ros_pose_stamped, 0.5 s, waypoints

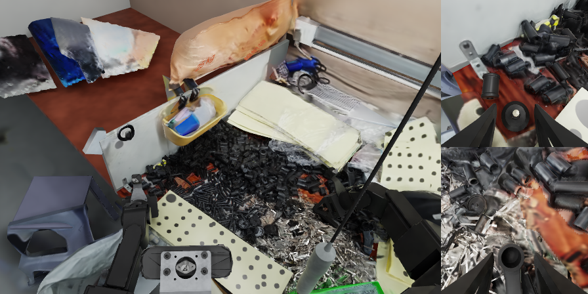R 490 -388 38, 32 47 -82, 54 -80 -25, 44. L 537 184 21, 79 9 -61, 12 -99 0, 42. Camera -43 -21 855, 70 -5 -71, -3 -100 3
right_pose: {position: {x: 0.4904, y: -0.3884, z: 0.0383}, orientation: {x: -0.922, y: -0.248, z: -0.227, w: 0.194}}
right_gripper: {position: 0.0441}
left_pose: {position: {x: 0.5367, y: 0.1838, z: 0.0205}, orientation: {x: -0.896, y: -0.055, z: -0.440, w: 0.025}}
left_gripper: {position: 0.0421}

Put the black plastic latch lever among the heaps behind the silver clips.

right_pose: {position: {x: 0.4915, y: -0.3839, z: 0.0332}, orientation: {x: -0.921, y: -0.250, z: -0.227, w: 0.196}}
right_gripper: {position: 0.0000}
left_pose: {position: {x: 0.5084, y: 0.1818, z: 0.0583}, orientation: {x: -0.897, y: -0.057, z: -0.439, w: 0.026}}
left_gripper: {position: 0.0440}
